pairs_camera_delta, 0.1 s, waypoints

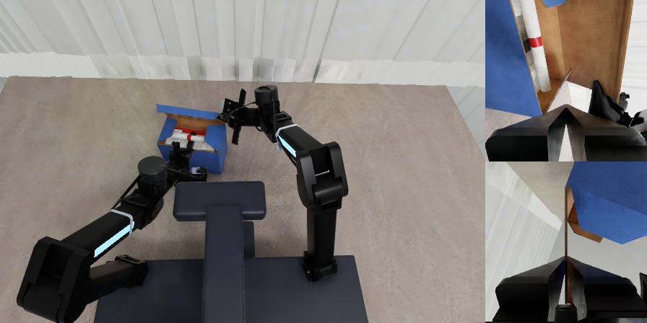R -78 -144 900, -90 -9 43, -16 98 -14, 3. L -159 -31 852, 39 -59 71, 16 -72 -68, 0. Camera 945, 1 -49 -87

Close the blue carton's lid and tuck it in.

R: position x=-1 y=+14 z=+3 rotation rx=+10.6 ry=+2.5 rz=-0.7 grip=-3 | L: position x=+1 y=+0 z=+0 rotation rx=+0.2 ry=+0.3 rz=+0.1
